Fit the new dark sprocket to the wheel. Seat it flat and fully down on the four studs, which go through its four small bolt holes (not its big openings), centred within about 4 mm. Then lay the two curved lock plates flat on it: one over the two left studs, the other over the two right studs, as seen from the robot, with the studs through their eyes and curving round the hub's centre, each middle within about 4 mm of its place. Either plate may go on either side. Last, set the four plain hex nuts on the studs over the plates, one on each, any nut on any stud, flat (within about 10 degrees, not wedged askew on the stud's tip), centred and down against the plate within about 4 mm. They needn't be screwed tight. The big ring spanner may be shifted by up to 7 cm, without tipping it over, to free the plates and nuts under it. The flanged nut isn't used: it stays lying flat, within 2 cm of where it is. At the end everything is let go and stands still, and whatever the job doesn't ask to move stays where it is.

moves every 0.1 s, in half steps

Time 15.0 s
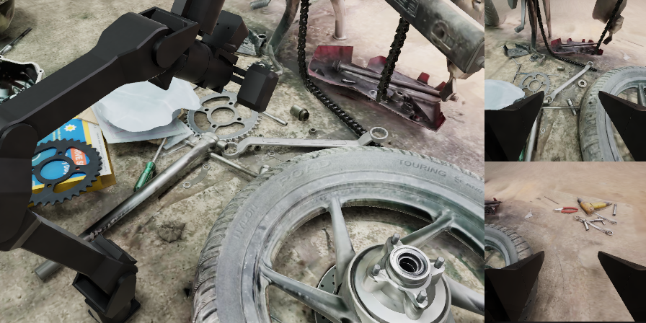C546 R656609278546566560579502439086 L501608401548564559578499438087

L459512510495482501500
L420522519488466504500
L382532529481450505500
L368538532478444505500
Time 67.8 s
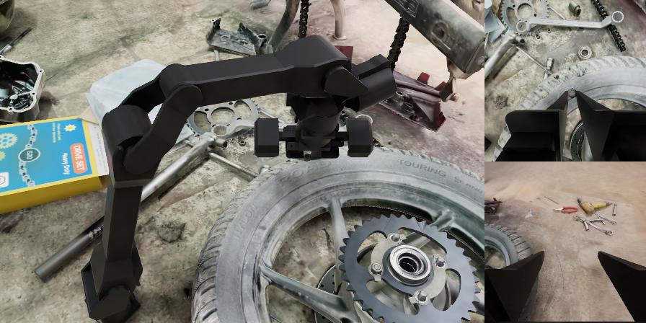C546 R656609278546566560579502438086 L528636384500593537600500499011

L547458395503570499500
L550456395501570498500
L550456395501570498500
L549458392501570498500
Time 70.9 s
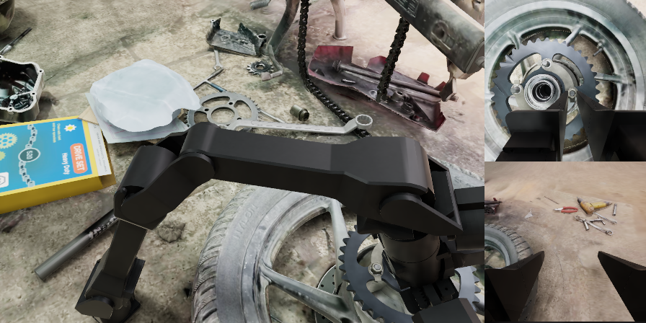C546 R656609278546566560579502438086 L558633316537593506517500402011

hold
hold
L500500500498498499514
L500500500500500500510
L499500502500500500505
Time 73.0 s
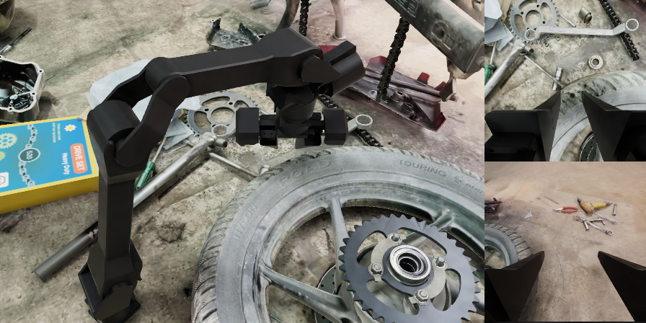C546 R656609278546566560579502438086 L518639397497593536600502505033

L437536623497438501500
L439546620500444500500
L439556615502450501500
L447578603506466501500
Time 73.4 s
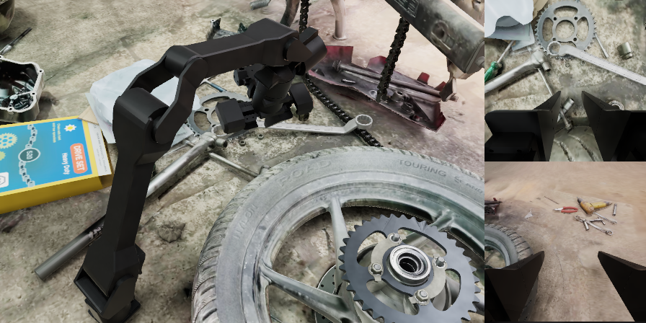C546 R656609278546566560579502438086 L506650420483593533591502541033

L453594593508480502500
L463596573508492502492
L470588557509498501492
L487550529
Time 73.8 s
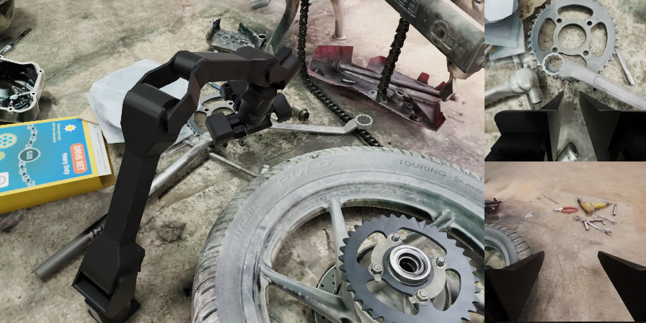C546 R656609278546566560579502438086 L499667434480591537589500546024

L497518510
hold
hold
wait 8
L498510503
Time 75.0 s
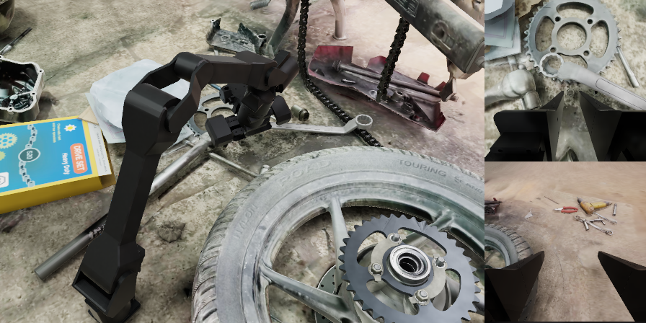C546 R656609278546566560579502438086 L499668434480591537589500546023

L494520506
L495526504
L498526503
L501518503
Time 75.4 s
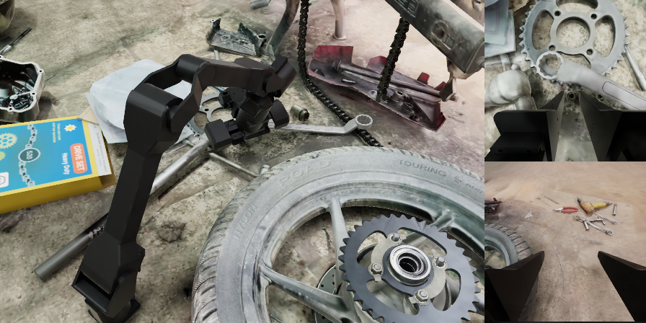C546 R656609278546566560579502438086 L498673435480591538589500546023

L499514502
L497508501499500502495
L497504501499500502495
L500502500500500500492
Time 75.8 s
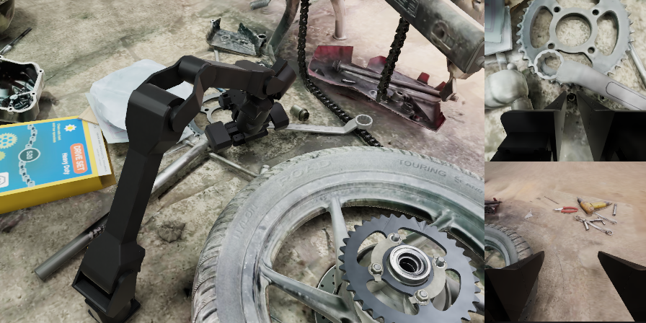C546 R656609278546566560579502438086 L498674435480591537589500546016

L500502500500500500493
L500502500500500500495
L500500500500500500495
L498502499500500500495
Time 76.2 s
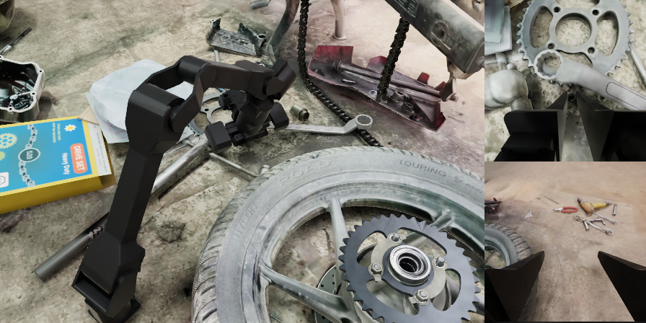C546 R656609278546566560579502438086 L498674435480591537589500546012

L500500500500500500495
L500500500500500500495
L500500500500500500495
L498502499500500500495
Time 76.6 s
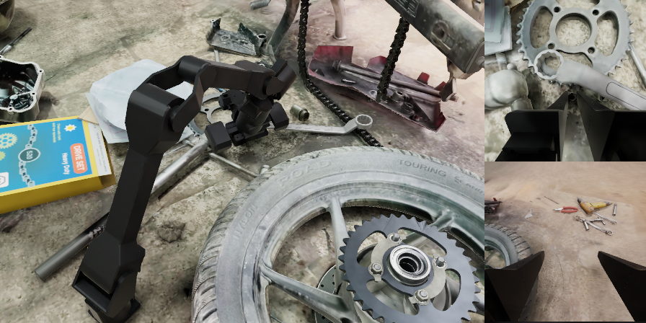C546 R656609278546566560579502438086 L498674435480591538589500546011

L500500500500500500506
hold
hold
L510464483496500500500
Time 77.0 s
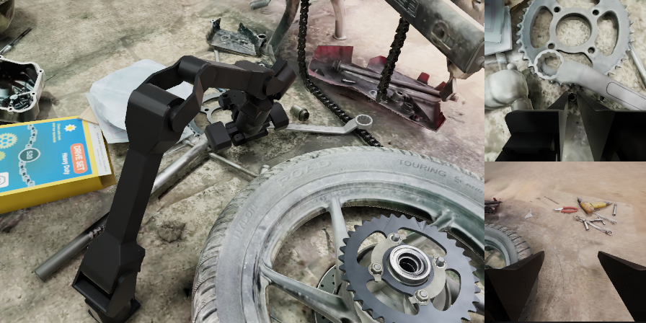C546 R656609278546566560579502438086 L498673435480591537589501546011

L521430469494498499500
L536398449492504498500
L544390440492508498500
L555402421494528499500
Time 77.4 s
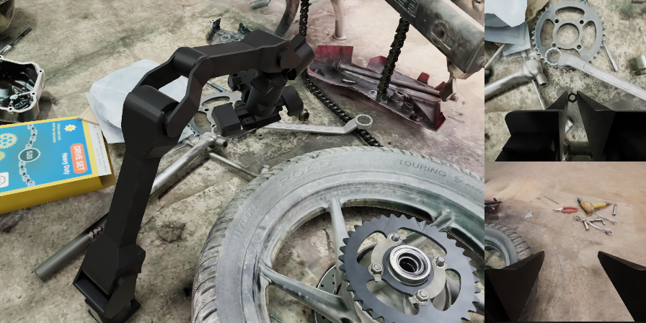C546 R656609278546566560579502438086 L505654425482593533591502542011

L565416408498544499500
L571438398501560498500
L574450393502568497500
L576456390504572498500
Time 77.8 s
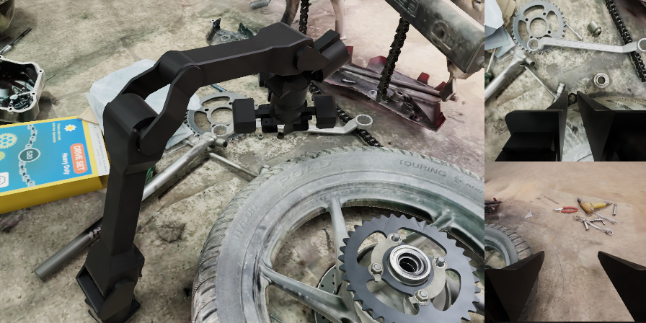C546 R656609278546566560579502438086 L519642405499593538600501502011

L576456390504572498500
L576454390504570498500
L576454390504570498500
L576454390504572498500
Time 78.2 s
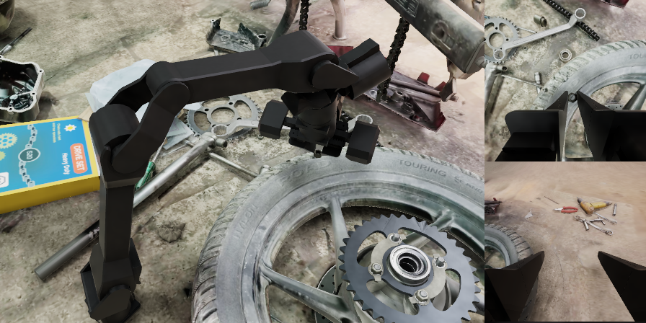C546 R656609278546566560579502438086 L535633382519592535589500454011

L575452389504572498500
L575454389504572498500
L576456387504572498500
L578468383502570497500
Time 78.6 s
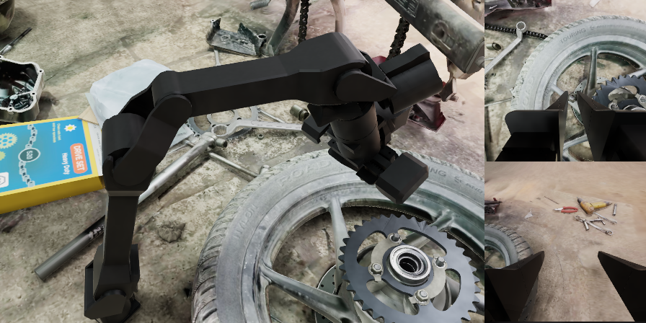C546 R656609278546566560579502438086 L550624360535591523556500417011

L579480382501568498500
L579498382501562498500
L578510383500558500500
L565524401500548500500
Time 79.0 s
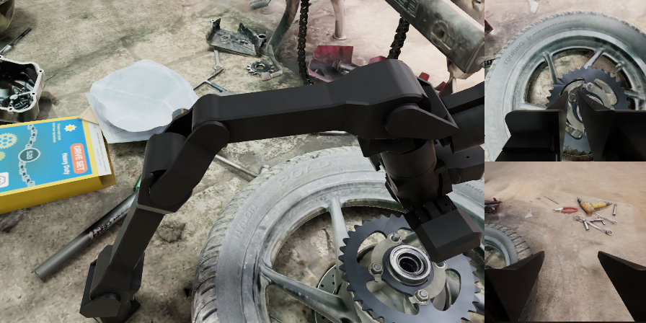C546 R656609278546566560579502438086 L565625337542591507517499401011

L552530422500538500500
L528520458500520500500
L510506487500506500500
hold
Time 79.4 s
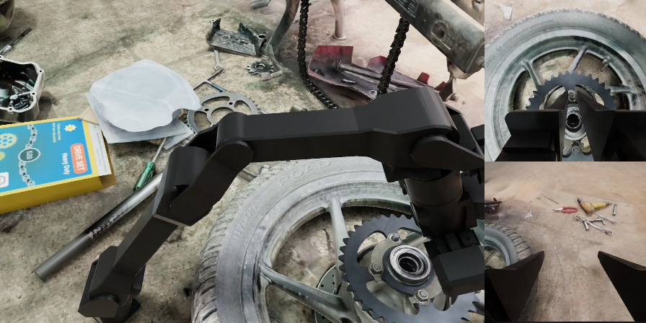C546 R656609278546566560579502438086 L570628330542591501504499400011

hold
hold
hold
L499506497501502498500
L499512497
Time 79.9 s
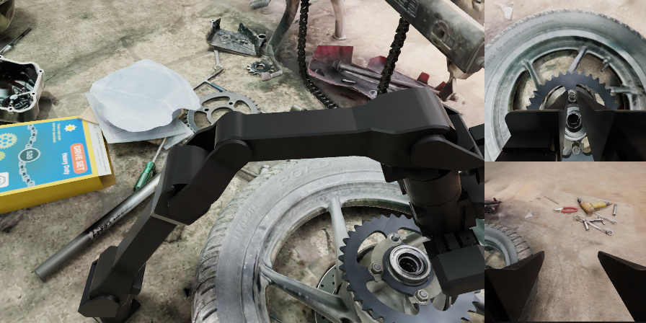C546 R656609278546566560579502438086 L570628330542591501504499400011

L499514497
L500510500
L500510500
L502510501
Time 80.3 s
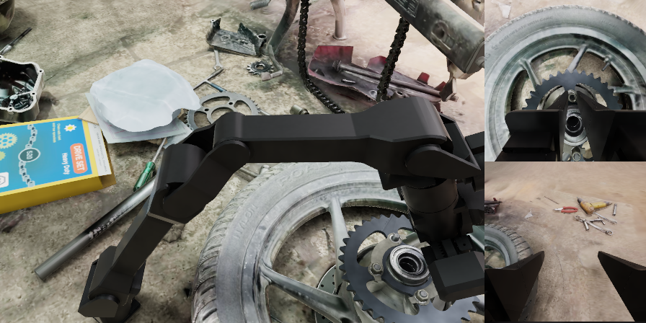C546 R656609278546566560579502438086 L570631329543590501504499400011

L500512500
L502512501
L500508500
hold
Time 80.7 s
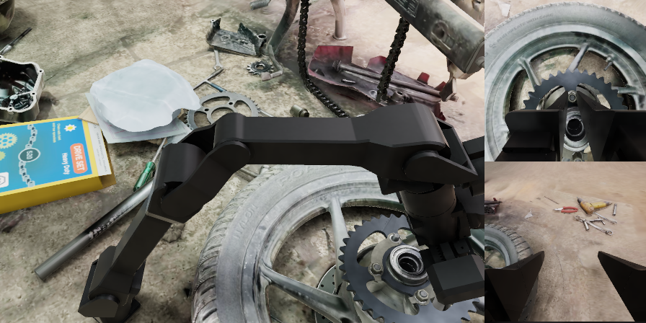C546 R656609278546566560579502438086 L570633330543590501504500400011

hold
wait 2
L500500500500500500514
L500500500502500501510
L500498500500500500505
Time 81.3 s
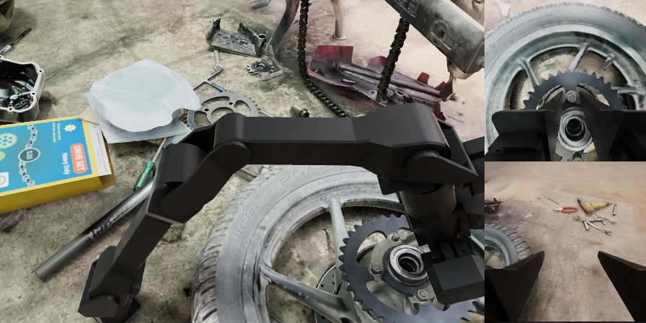C546 R656609278546566560579502438086 L570633329543590501504500400021

hold
L493468512501494498506
L486438527503488499500
L462450566504470498506
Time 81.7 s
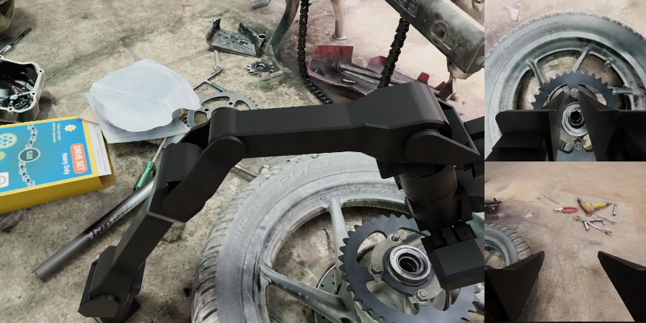C546 R656609278546566560579502438086 L568625333544590505509501400023

L443478601503454495506
L432504620505448496508
L433506618505448496500
L433514614505450496505
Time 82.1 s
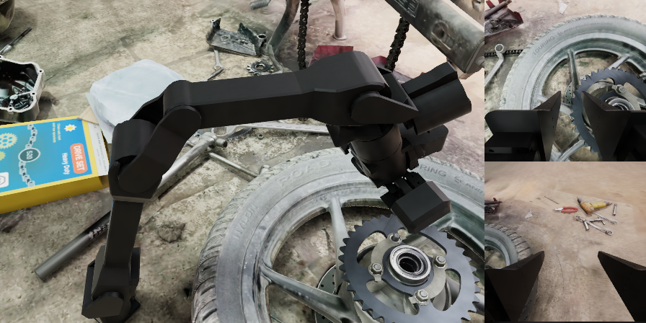C546 R656609278546566560579502438086 L557625353542588521539503408032

L433520614506450494500
L433526614506452494500
L433530614505452496500
L435532615505452496500
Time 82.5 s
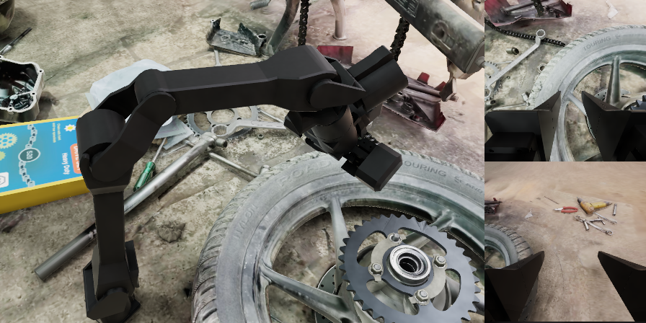C546 R656609278546566560579502438086 L542630379534586539570505429032

L434532612505452496500
L434532612506454494500
L434534612506454494500
L434534612503454495500
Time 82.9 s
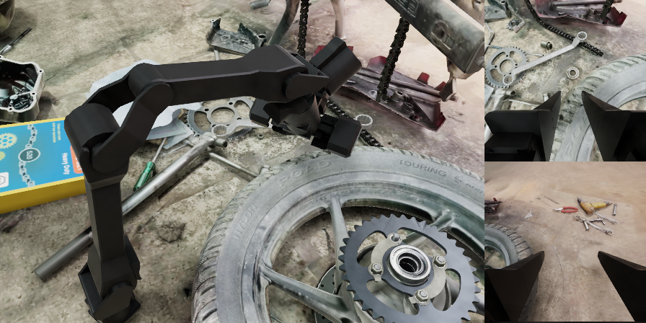C546 R656609278546566560579502438086 L529637401522583551589504455032

L434534612503452495500
L436546606505458496500
L438558603505462496500
L447580592502472497495
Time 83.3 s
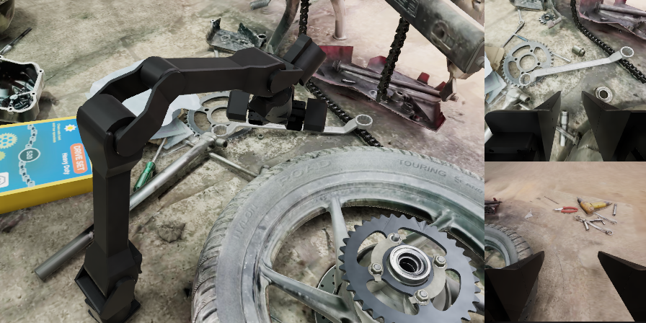C546 R656609278546566560579502438086 L516647422509581558598502482032

L454592580499480497495
L463592562499488497494
L471582548501494498500
L487546525
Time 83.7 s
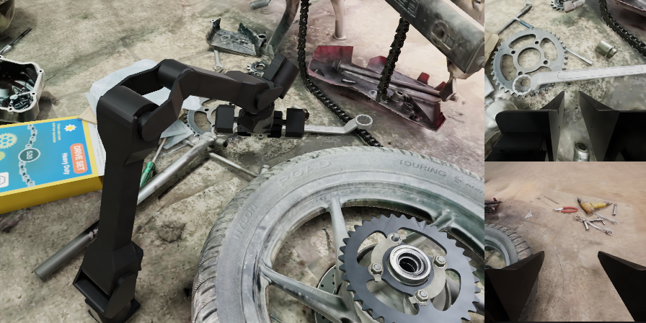C546 R656609278546566560579502438086 L509664434505581559600501490023

L497514510
hold
hold
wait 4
L502508508498490499500
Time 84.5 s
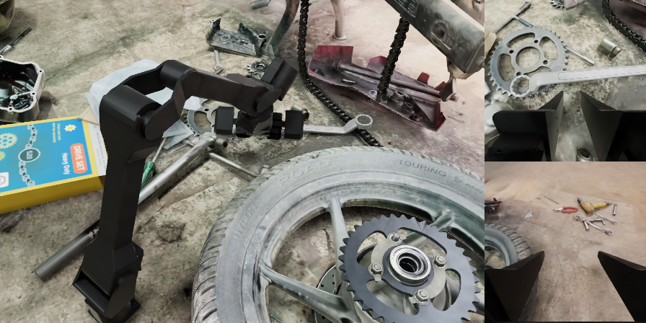C546 R656609278546566560579502438086 L509665434505581559599501490024

L504518516498482499500
L505526519499486497500
L502534520
L500530519
